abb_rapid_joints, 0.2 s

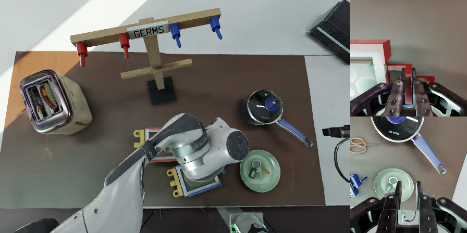R joints 9 -13 -17 -108 -4 97 -10, 491 -481 324, 0 0 -100, 8 -100 0, 23. L joints -32 36 -29 -82 25 106 -63, 469 -90 78, 4 18 -98, 3 -98 -18, 12. Camera 470 4 763, 15 -2 -99, 0 -100 2
T_ROB_R: MoveAbsJ [9.1,-13.0,-16.9,-108.2,-4.1,96.5,-10.2], vmax, fine, tool0;
T_ROB_R: g_MoveTo 23.4;
T_ROB_L: MoveAbsJ [-32.1,35.6,-28.6,-81.5,25.5,105.9,-63.4], vmax, fine, tool0;
T_ROB_L: g_MoveTo 12.3;

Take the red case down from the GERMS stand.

T_ROB_R: g_MoveTo 23.5;
T_ROB_L: MoveAbsJ [-30.3,36.9,-27.6,-81.4,21.2,109.3,-72.9], vmax, fine, tool0;
T_ROB_L: g_MoveTo 0.0;
